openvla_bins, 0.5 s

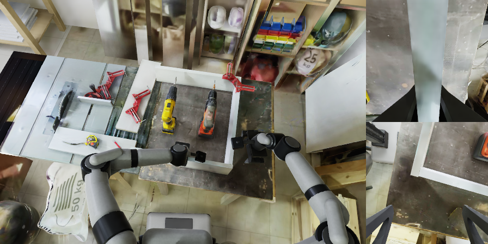R 258 122 983, -30 44 85, -9 -90 43, 87. L -11 175 1111, -1 43 90, -18 89 -43, 18. Camera 1172, 2 -43 -90

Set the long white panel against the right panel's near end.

128 128 128 128 128 128 251 129 127 127 129 129 129 116
